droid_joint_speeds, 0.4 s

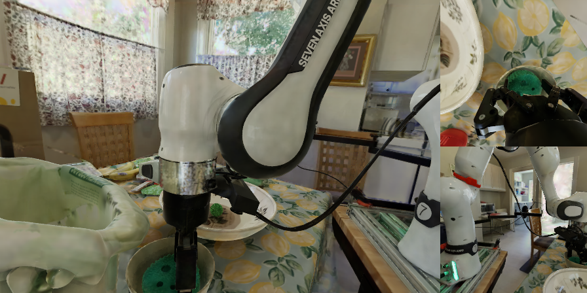R joints 20 26 -2 -128 5 154 -5, 509 162 40, -3 1 -100, -31 95 2, 88. Camera 424 465 346, 14 -97 -22, -98 -16 8

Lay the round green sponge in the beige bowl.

[0.02, -0.18, -0.03, 0.02, -0.03, -0.20, 0.04, 0.00]
